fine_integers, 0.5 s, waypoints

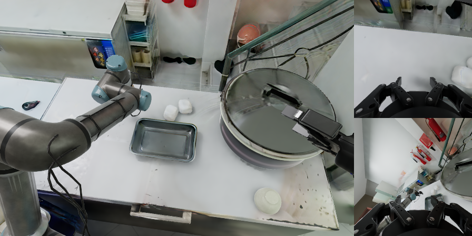R 410 -191 589, 59 74 -32, 25 -55 -80, 88. L 681 396 89, 11 3 -99, 26 -96 0, 87. Camera 78 -34 989, 54 16 -83, 29 -96 0
40958,-19100,58927,-19879,1072,-8224,8760,68108,39568,8919,-30895,-4148,-1781,8690

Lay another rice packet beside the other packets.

40963,-19101,58918,-19914,1086,-8261,8759,53864,59845,8268,-29922,-8804,-961,8725
